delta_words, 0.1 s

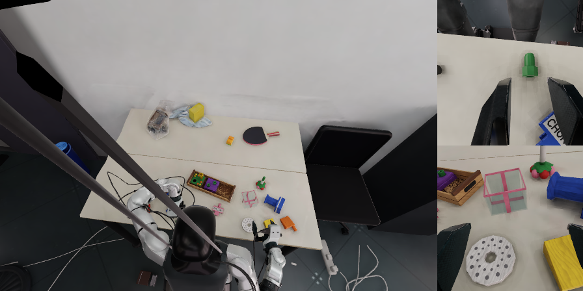R 230 926 283, -13 31 94, 98 17 8, 83. L -170 966 321, 2 87 -49, -100 2 -1, 32. Camera 1012, 2 79 62, 100 -3 0

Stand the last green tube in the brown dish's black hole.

R right 0 L left 2 down 23 near 4 tipaway 1 tipleft 1 open 1
